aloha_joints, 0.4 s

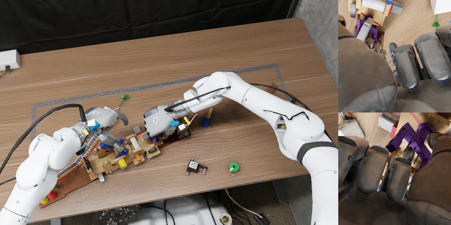R joints 13 -27 -83 -61 -68 55 -17, 508 44 66, 18 8 -98, -16 -98 -11, 25, tips -61 -146 232, -58 -178 232, -30 -145 134, -9 -147 131, 10 -153 122. L joints 46 65 17 -122 16 1 -41, 480 155 184, -14 -19 -97, 98 -19 -10, 77, tips -72 124 225, -72 217 225, -30 153 127, -9 155 123, 10 161 115. Camera 47 80 1131, 46 -9 -88, -19 -98 0
[0.797, 1.137, 0.291, -2.137, 0.277, 0.020, -0.723, 0.81, -0.072, 0.124, 0.225, -0.072, 0.217, 0.225, -0.030, 0.153, 0.127, -0.009, 0.155, 0.123, 0.010, 0.161, 0.115, 0.228, -0.464, -1.452, -1.067, -1.192, 0.959, -0.303, 0.26, -0.061, -0.146, 0.232, -0.058, -0.178, 0.232, -0.030, -0.145, 0.134, -0.009, -0.147, 0.131, 0.010, -0.153, 0.122]

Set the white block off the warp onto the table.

[0.797, 1.137, 0.291, -2.137, 0.277, 0.020, -0.723, 0.84, -0.072, 0.125, 0.225, -0.072, 0.216, 0.226, -0.030, 0.153, 0.127, -0.009, 0.155, 0.123, 0.010, 0.161, 0.115, 0.227, -0.469, -1.447, -1.074, -1.188, 0.959, -0.302, 0.29, -0.061, -0.146, 0.232, -0.057, -0.178, 0.232, -0.030, -0.145, 0.134, -0.009, -0.147, 0.130, 0.010, -0.154, 0.122]
